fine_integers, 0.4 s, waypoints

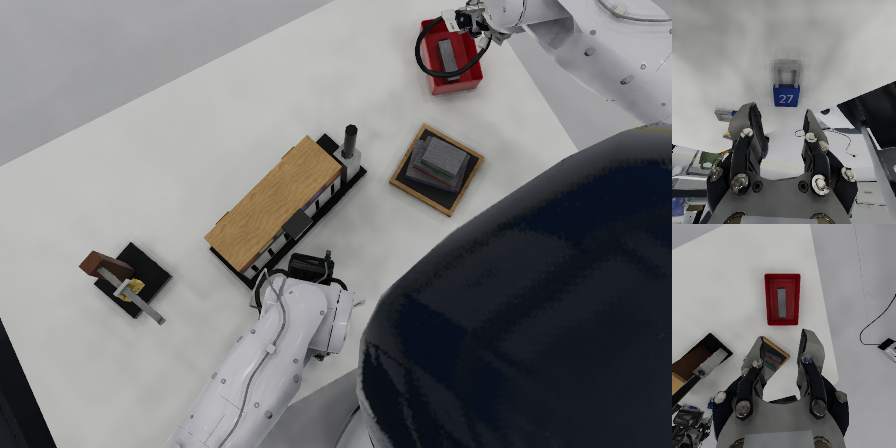R 529 -348 207, 32 -13 -94, -40 -92 -1, 42. L 282 114 41, -10 13 -99, -70 -72 -3, 52. Camera 260 71 1023, 16 -10 -98, -54 -84 0
52931,-34767,20744,29651,-6188,5345,4219,28195,11424,4058,-28253,11395,2208,5191

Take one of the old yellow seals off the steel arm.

52918,-34783,20721,29644,-6179,5361,4202,30759,14738,5592,-28687,8313,-3861,5246
